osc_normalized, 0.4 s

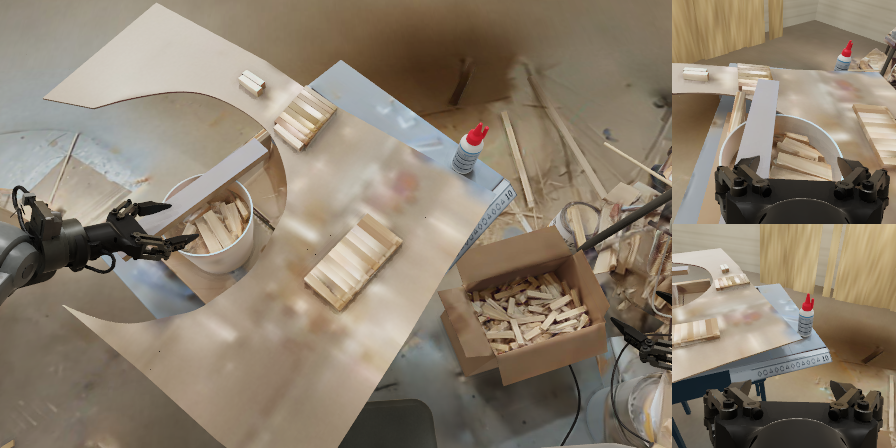R 302 -443 251, 76 33 -57, 40 -92 1, 89. L 519 269 201, 47 -68 -56, -76 -63 13, 89. Camera 116 24 961, 45 -3 -89, -6 -100 0

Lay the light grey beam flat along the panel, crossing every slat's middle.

[0.000, 0.000, 0.000, 0.000, 0.000, 0.000, -1.00, 0.283, 0.025, 0.001, 0.212, -0.029, -0.018, -1.00]
